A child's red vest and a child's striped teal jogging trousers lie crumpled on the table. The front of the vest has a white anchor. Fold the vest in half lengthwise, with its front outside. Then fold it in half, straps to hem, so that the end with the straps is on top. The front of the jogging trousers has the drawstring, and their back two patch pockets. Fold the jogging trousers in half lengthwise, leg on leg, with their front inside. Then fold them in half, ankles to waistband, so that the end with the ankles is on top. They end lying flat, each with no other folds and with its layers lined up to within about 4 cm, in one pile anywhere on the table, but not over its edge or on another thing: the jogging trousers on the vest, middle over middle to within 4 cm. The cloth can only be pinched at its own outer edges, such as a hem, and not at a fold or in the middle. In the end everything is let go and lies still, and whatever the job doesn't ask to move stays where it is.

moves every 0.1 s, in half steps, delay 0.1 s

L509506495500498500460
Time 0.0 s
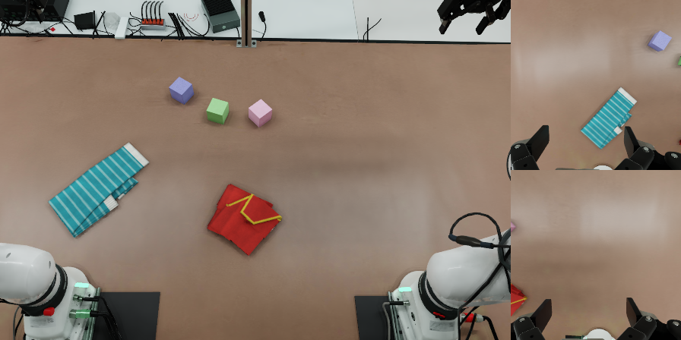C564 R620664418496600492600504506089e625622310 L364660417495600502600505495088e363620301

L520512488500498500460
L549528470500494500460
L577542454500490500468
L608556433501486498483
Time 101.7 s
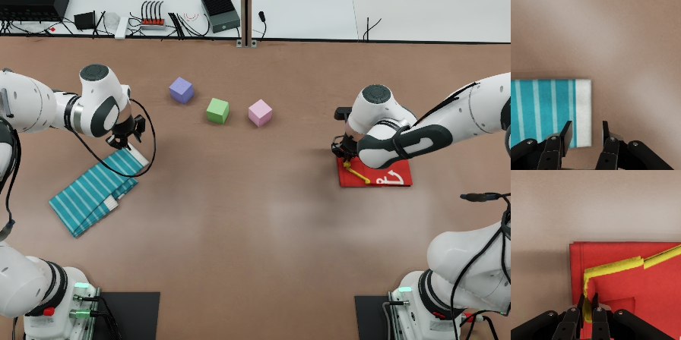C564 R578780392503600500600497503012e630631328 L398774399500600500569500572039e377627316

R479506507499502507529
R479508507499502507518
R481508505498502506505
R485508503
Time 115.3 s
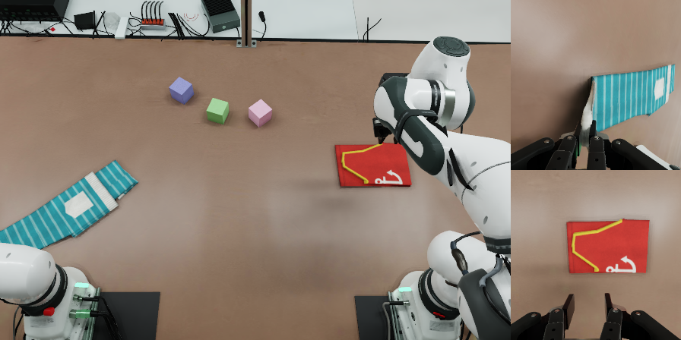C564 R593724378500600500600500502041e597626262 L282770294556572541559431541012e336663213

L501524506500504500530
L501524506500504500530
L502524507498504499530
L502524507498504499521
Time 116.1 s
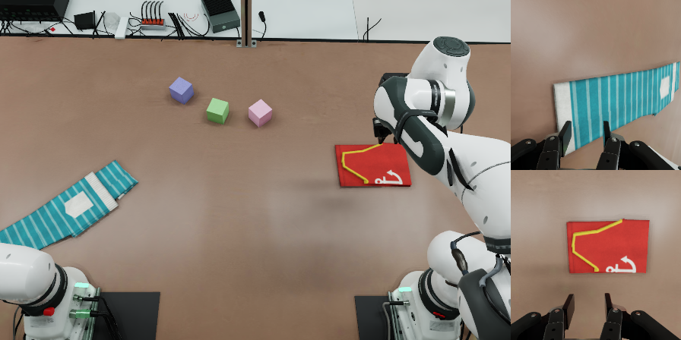C564 R593724378500600500600500502041e597626262 L282773296557572540560431540041e334668212

L501498496
L502496494
L503496493
L504496495
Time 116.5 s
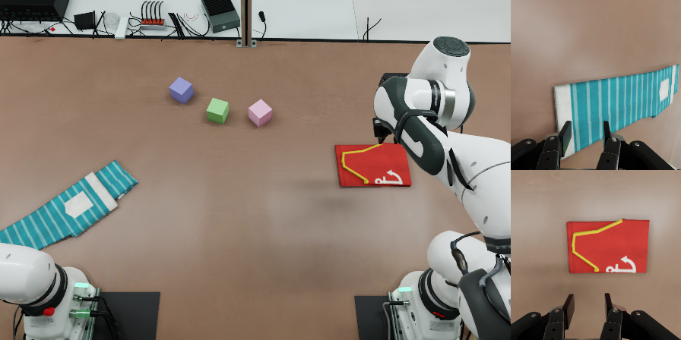C564 R593724378500600500600500502041e597626262 L282773296557572540559430541041e334669211

L495486491
L486474486
L474436487
L466400491
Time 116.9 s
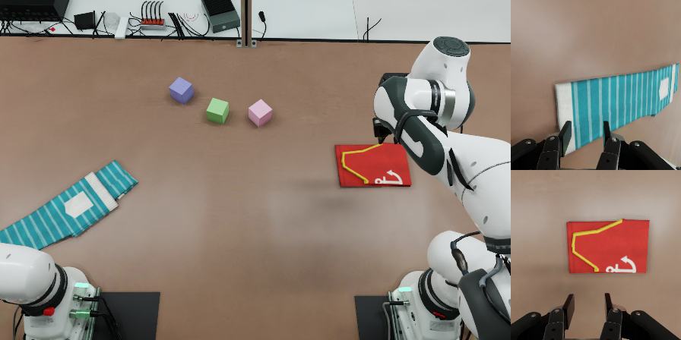C564 R593724378500600500600500502041e597626262 L280771294557572539560431541041e334668211

L489380540497500507500
L518376583490500515500
L555404626483498522500
L585436650476498527500
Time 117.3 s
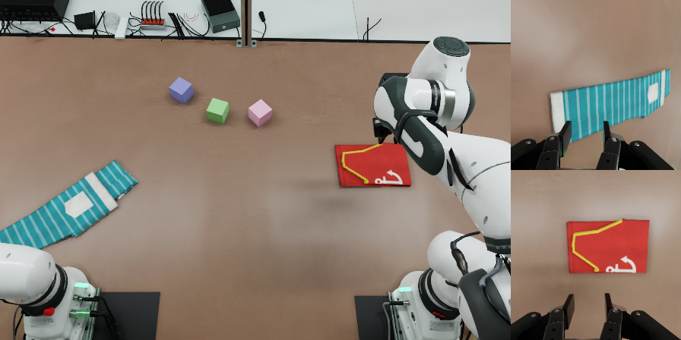C564 R593724378500600500600500502041e597626262 L277752307549579537566438544041e336662214

L603470662472496532500
L609492662471496533500
L610506654467494535500
L605514648463492537500
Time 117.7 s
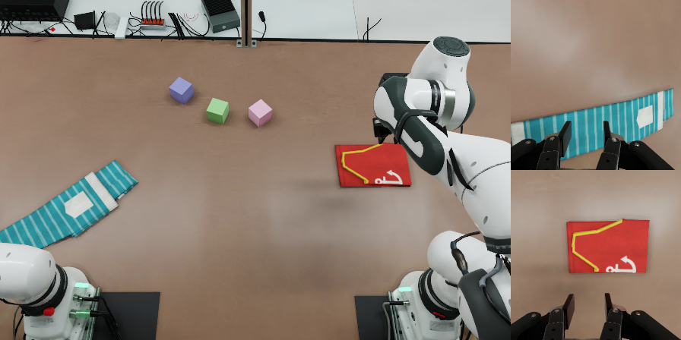C564 R593724378500600500600500502041e597626262 L291745334533590529573456553041e337650222

L609522639462492538500
L616526631459494539500
L630534609459494539500
L641540592460492537500
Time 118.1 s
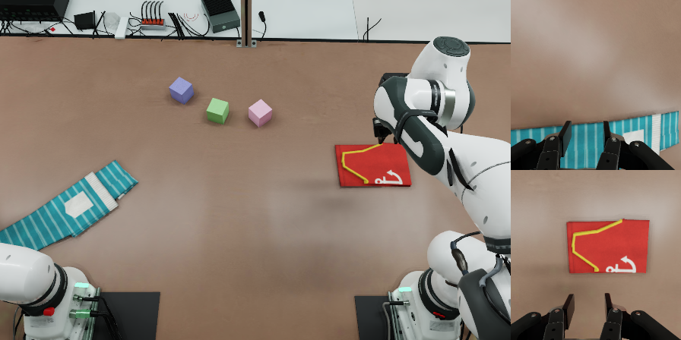C564 R593724378500600500600500502041e597626262 L307743354517597517576476561041e336637236

L655544565467492532500
L666548546469492526500
L676552526479492514500
L682552513486490504500
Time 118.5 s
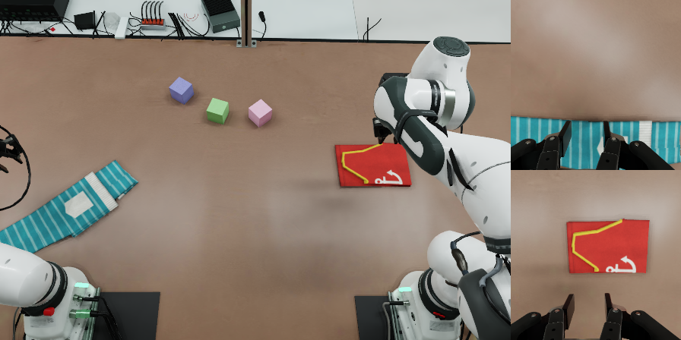C564 R593724378500600500600500502041e597626262 L335745365498600503575499566041e339626255

L686560501491490498500
L687564491494492495500
L676576482494494495500
L662586476492494494500
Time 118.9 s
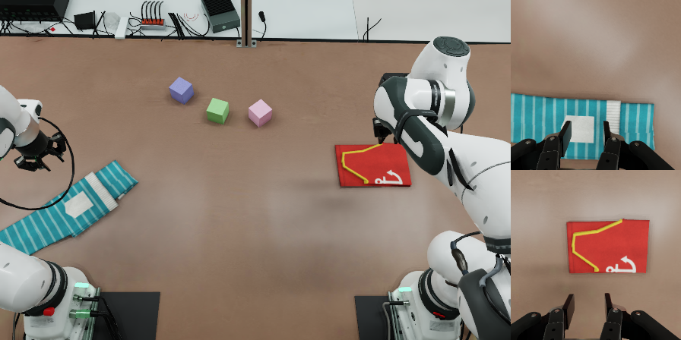C564 R593724378500600500600500502041e597626262 L359749367498600503573499568041e342622264

L629594470491496495500
L597598468491496498500
L561586469491496498500
L538574472491496498500
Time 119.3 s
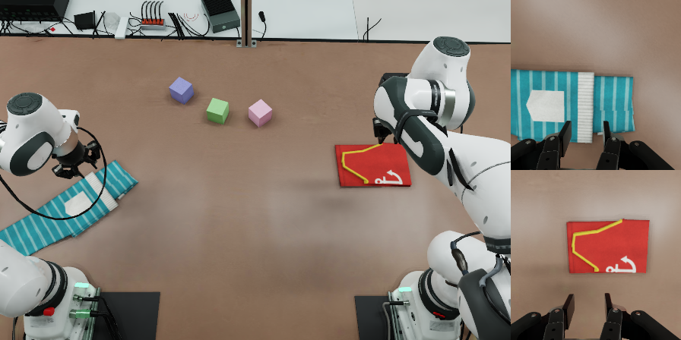C564 R593724378500600500600500502041e597626262 L377759364498600503573499568041e347619274

L520554475491496498500
L510540478493496497500
L508530481493496497500
L508526481494496495500
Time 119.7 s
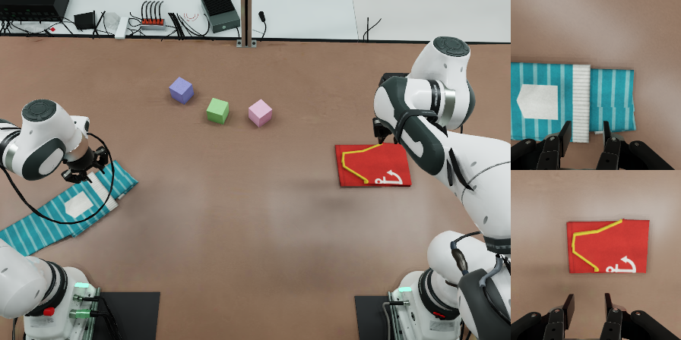C564 R593724378500600500600500502041e597626262 L378762364498600502573500569041e350619278

L507526482494496495500
L507526482495496496500
L505526484
L503520487
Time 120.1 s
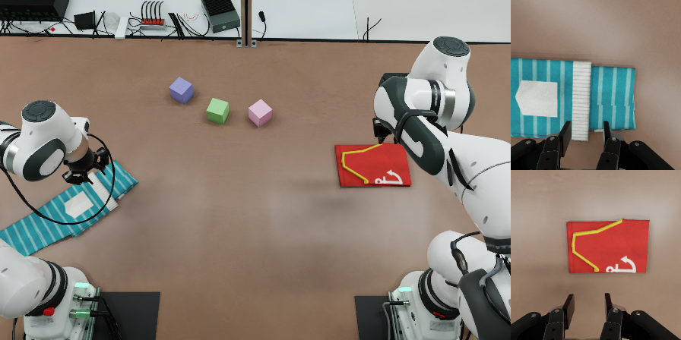C564 R593724378500600500600500502041e597626262 L379764362499600501571500570041e350618279

L501514493
L500504500
hold
L500496503
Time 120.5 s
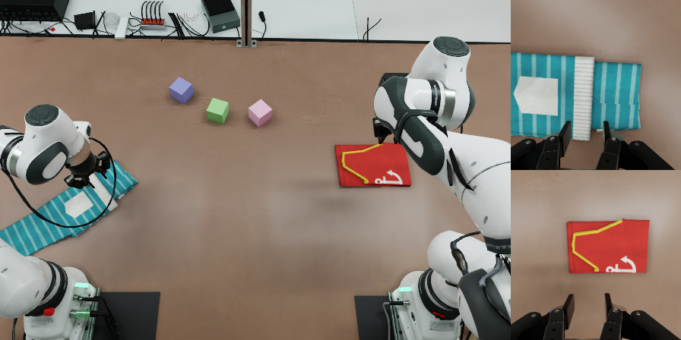C564 R593724378500600500600500502041e597626262 L379766361499600500571501570041e351618281

L500496503
L500496503
L499496502
L499496502
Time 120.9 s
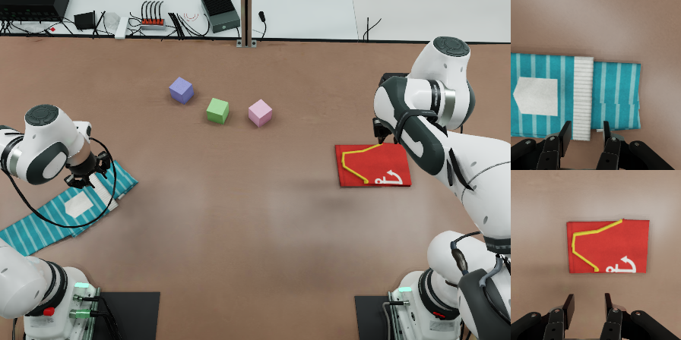C564 R593724378500600500600500502041e597626262 L379766361499600500572500570041e352618281

L499496502
L499496502
L499496502
L499496502
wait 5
L493502499498502499512
L489504501498502499512
L488506503498502499512
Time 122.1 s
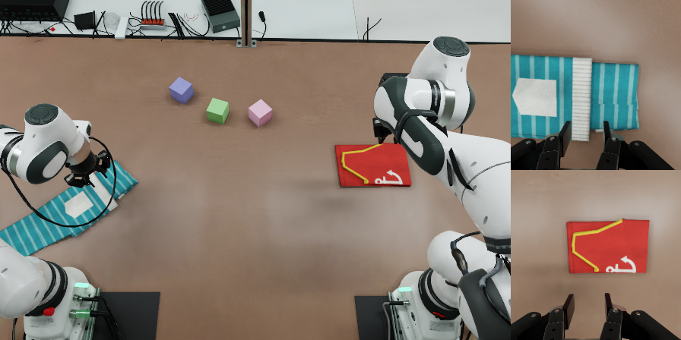C564 R593724378500600500600500502041e597626262 L379765362500600500572500569053e351618281

L483510505
L482512506499502502500
L484512507
L481516508
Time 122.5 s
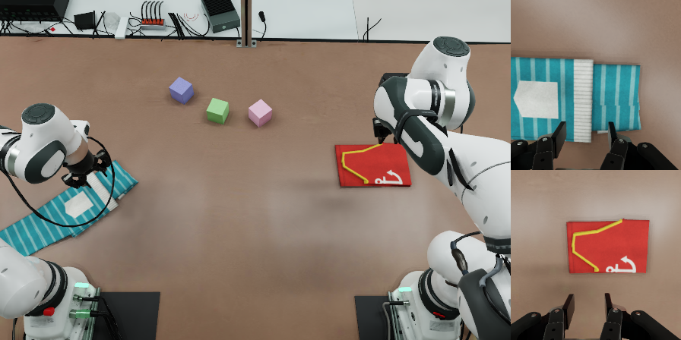C564 R593724378500600500600500502041e597626262 L378766362500600500573500568053e351618281

L478518511500502503500
L478520511
L477522512
L474526513500502503500
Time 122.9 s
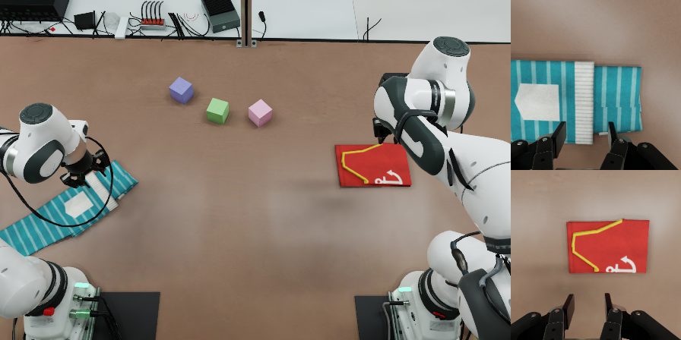C564 R593724378500600500600500502041e597626262 L377766362501600500574500568053e351618281

L476526514
L478528511
L484532510
L487532510
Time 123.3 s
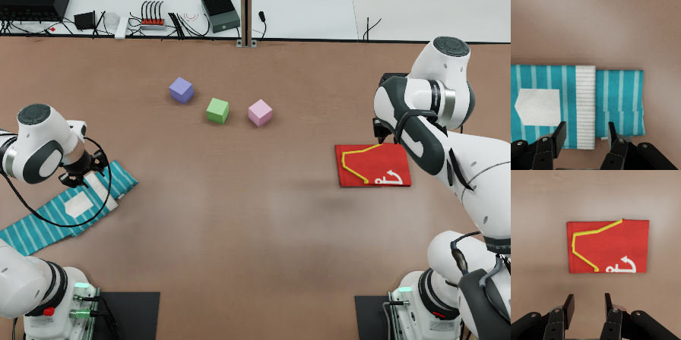C564 R593724378500600500600500502041e597626262 L375768363501600500574499567053e352618283

L488534508
L489536507
L489534507
L492534507
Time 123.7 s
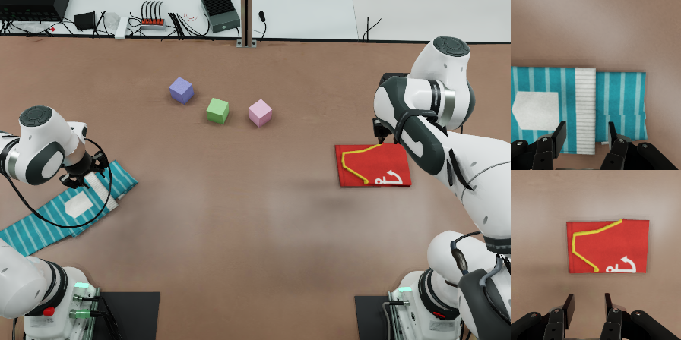C564 R593724378500600500600500502041e597626262 L374771363501600500574499567053e354618287

L493536505
L495534506
L496536505
L496536505
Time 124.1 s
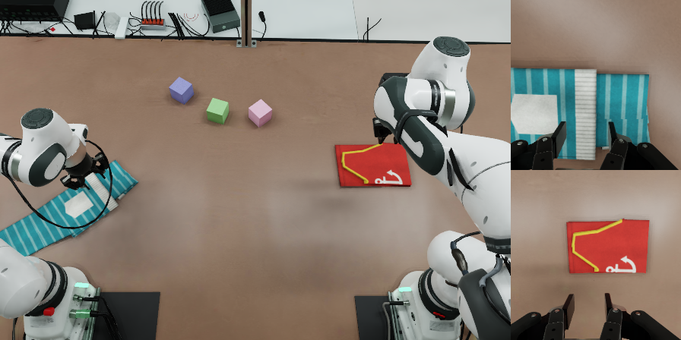C564 R593724378500600500600500502041e597626262 L374773363501600500574499567053e356618290

L496534505
L496536505
L496536505
L493534505
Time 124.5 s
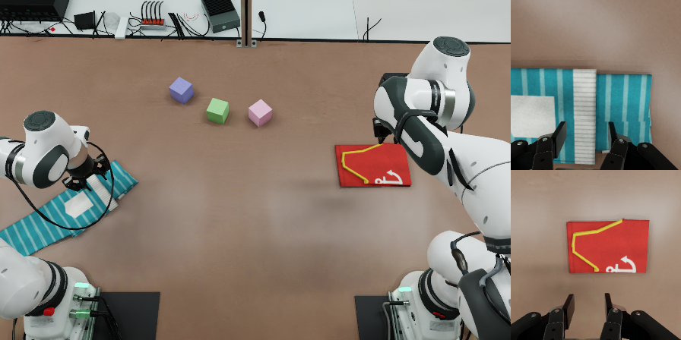C564 R593724378500600500600500502041e597626262 L374776363501600500574499567053e358619293

L493534505
L493534505
L493534505
L493534505
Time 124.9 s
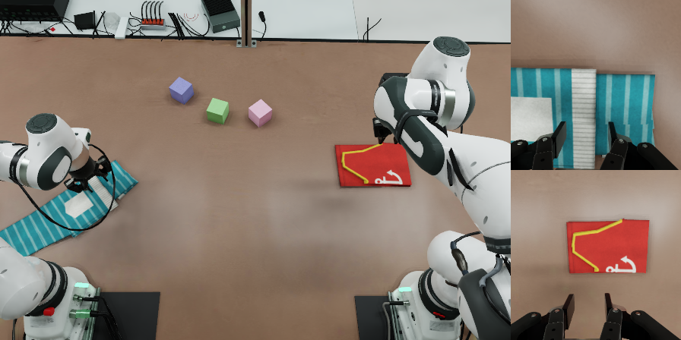C564 R593724378500600500600500502041e597626262 L375779363502600500574499567053e361619297

L492536507
L492536507
L492536507
L492536507501502506500
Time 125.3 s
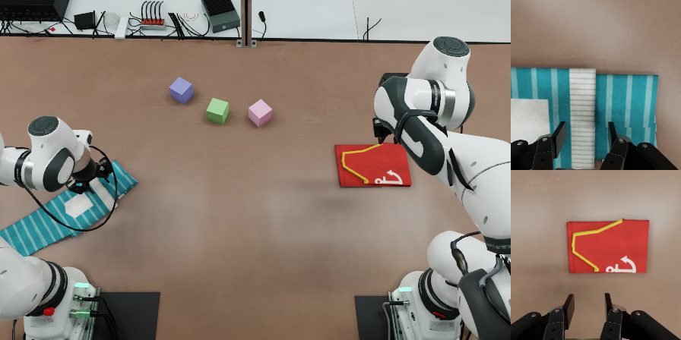C564 R593724378500600500600500502041e597626262 L374781363502600500574499568053e364620300

L492536507501502506500
L495536506501502506500
L496536505501502506500
L495536503499502507500
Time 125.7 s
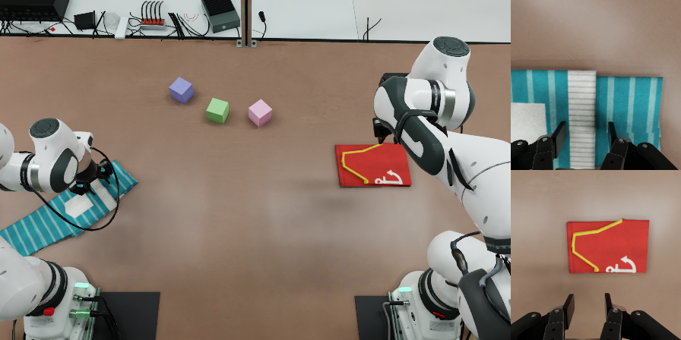C564 R593724378500600500600500502041e597626262 L375784363503600500574498567053e366621303

L492536504499502507500
L488538503499502507500
L500500500500500500500
L500500500
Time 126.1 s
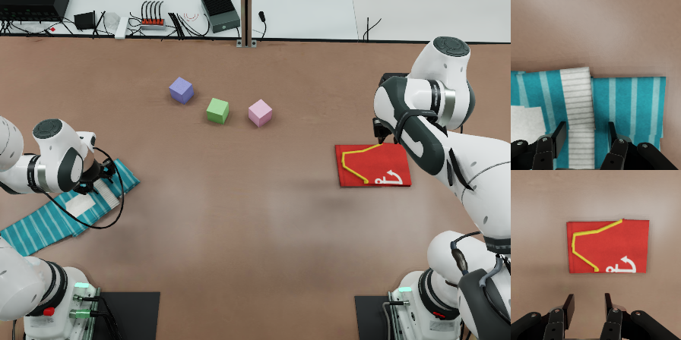C564 R593724378500600500600500502041e597626262 L376784364503600501574497567053e369621305

hold
hold
L498504496
L497508495
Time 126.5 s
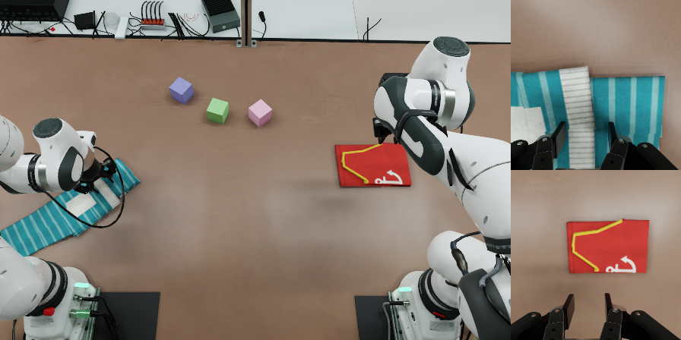C564 R593724378500600500600500502041e597626262 L377784365504600501574497567053e369621305

L497508495500500500460
L497508495500500500460
L497508495500500500460
L495510493499500502461
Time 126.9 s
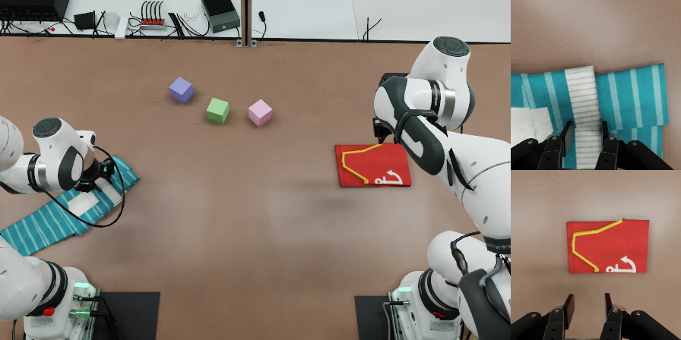C564 R593724378500600500600500502041e597626262 L377783366504600502574496567023e368621304

L493514489498500503476
L493514489498500503486
L493514489498500503488
L493514492498500503488
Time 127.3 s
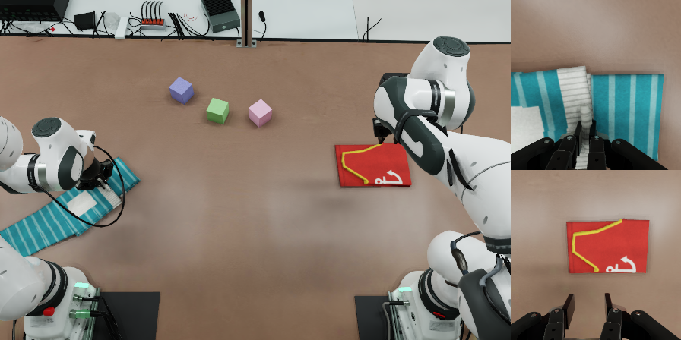C564 R593724378500600500600500502041e597626262 L377783365504600501574496567012e368621304

L493512492498500503487
L493512492
L493512492
L493512492
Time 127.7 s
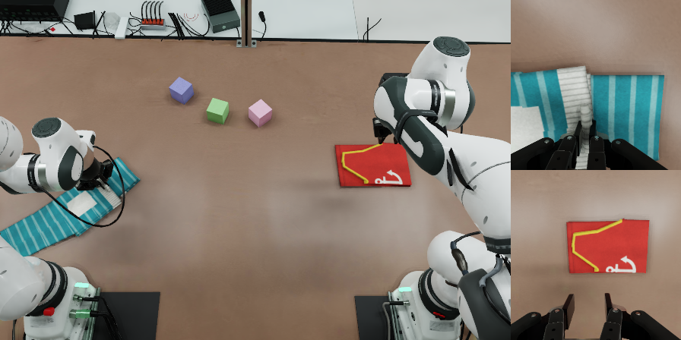C564 R593724378500600500600500502041e597626262 L377784365504600501574496568012e368621304

L493512492
L493512492
L493512492
L493512492
L493512492
L493512492
L493512492
L493512492
L495512493
L497498495
L498486496
L502446501
L508406506
L516356518
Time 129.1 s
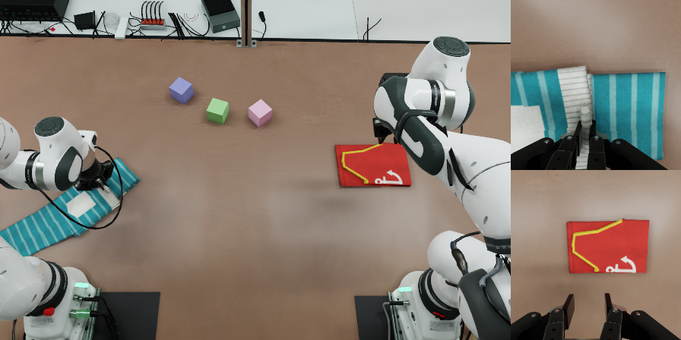C564 R593724378500600500600500502041e597626262 L377782364501600498575501566012e364620299

L520316529507496495490
L521296532509496495490
L519288531511496496490
L516292528510496500490
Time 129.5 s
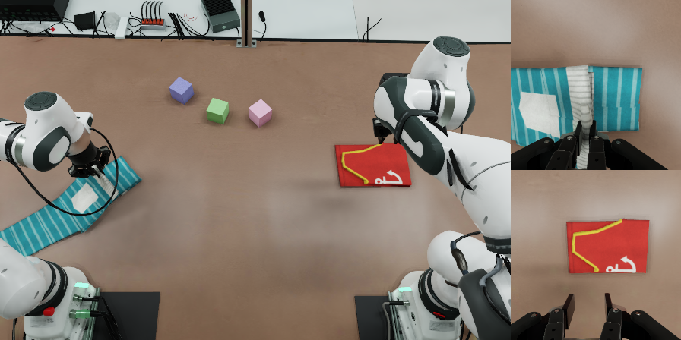C564 R593724378500600500600500502041e597626262 L382754368505600497575499566012e351619279

L512300527509496502490
L509306527509496505490
L509310527508494506490
L512312527506494505490
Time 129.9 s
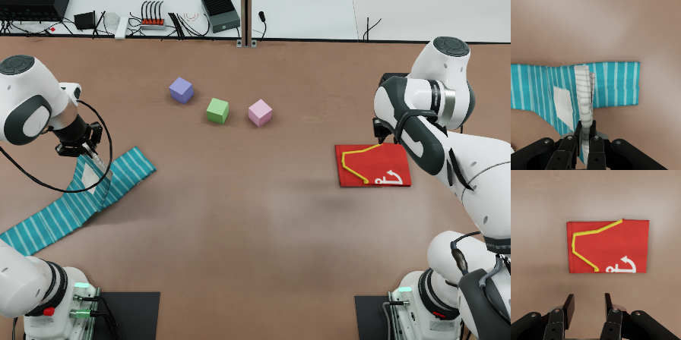C564 R593724378500600500600500502041e597626262 L385730370505600498576497565012e345621266

L517312527505496504490
L521310525505512504490
L524310524503530502490
L529310521504550501490
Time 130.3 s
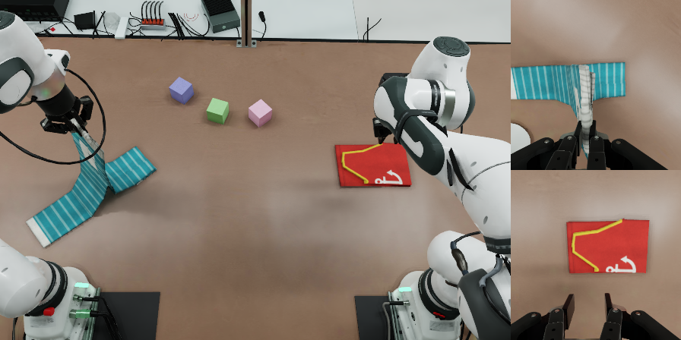C564 R593724378500600500600500502041e597626262 L388704373503600499580498560012e343622262

L531310522503564500490
L534314522503574500490
L536316526502580501490
L542328531500584503490
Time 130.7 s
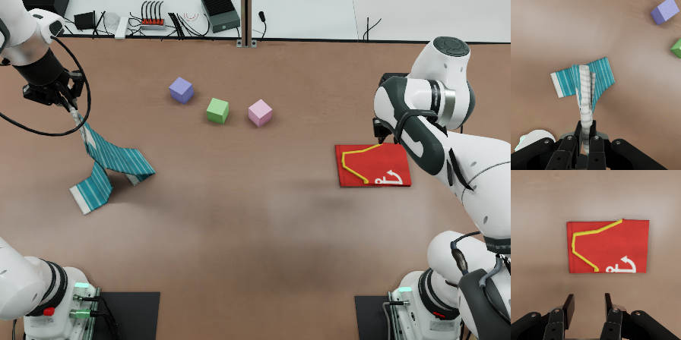C564 R593724378500600500600500502041e597626262 L393677372504600499597496525012e344621265

L549336534500586503490
L564350538501584506490
L574360539499584507490
L594380537502584510490
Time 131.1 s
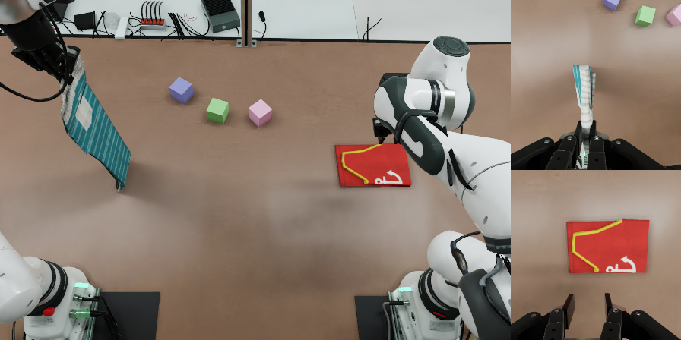C564 R593724378500600500600500502041e597626262 L402655374503600498597497477012e349619275

L609394536504584511490
L626420534507584511490
L637440530507584511490
L646462529510584510490
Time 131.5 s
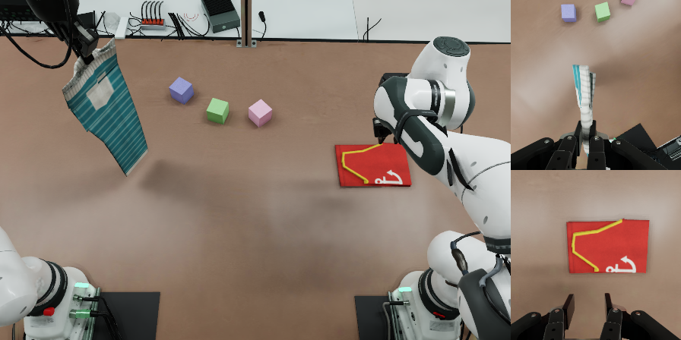C564 R593724378500600500600500502041e597626262 L420643376499600500575501434012e360618286

L651478529512584510490
L650490533514580508490
L651494539516576505490
L640498546517566504490
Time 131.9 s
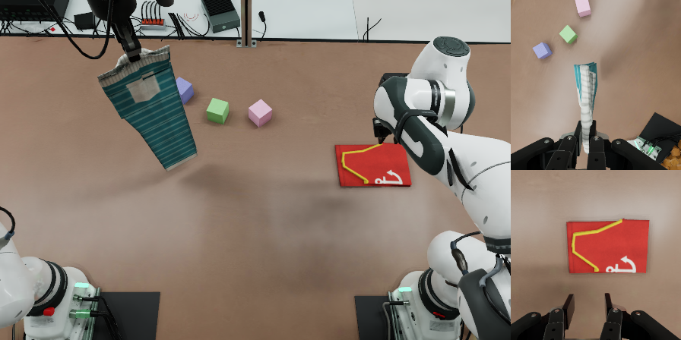C564 R593724378500600500600500502041e597626262 L447644377497600505533506406012e374620295

L631502551517556501490
L614502553517544501490
L601502553514536501490
L585500550514524501490
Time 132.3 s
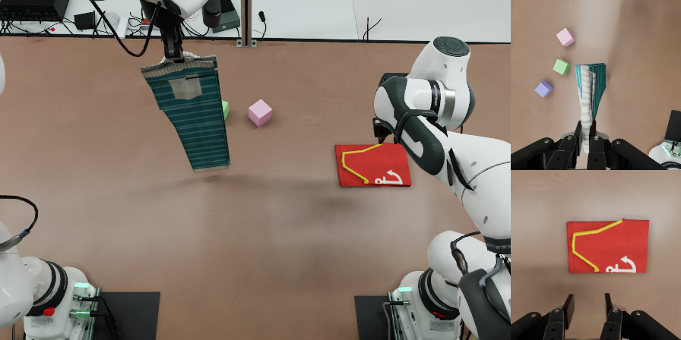C564 R593724378500600500600500502041e597626262 L465649381499600509507509401012e385623301

L577500548513516500490
L562496544511506499490
L550494540511502499490
L537488534511498499490
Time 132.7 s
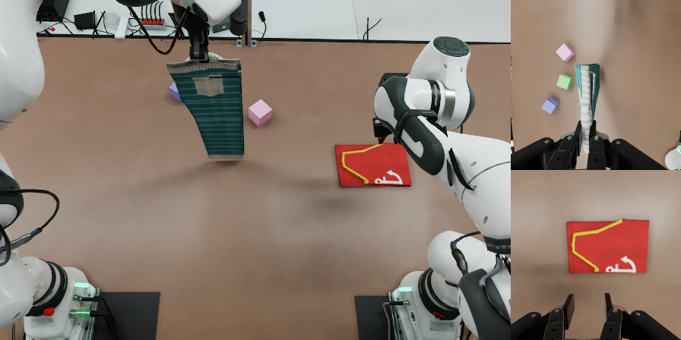C564 R593724378500600500600500502041e597626262 L475652384499599511500511401012e392627305

L526484528510496498490
L514480524508496499490
L505480522508494499490
L501480518508494499490
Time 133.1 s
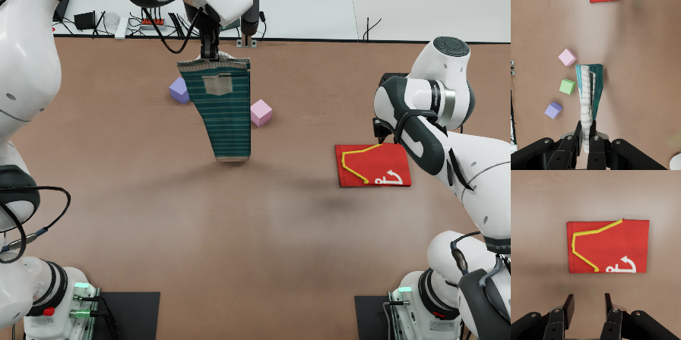C564 R593724378500600500600500502041e597626262 L478652386500599512499512401012e395629307

L496482515507494501490
L496482515507494501490
L496482515507494501490
L494484513507494501490
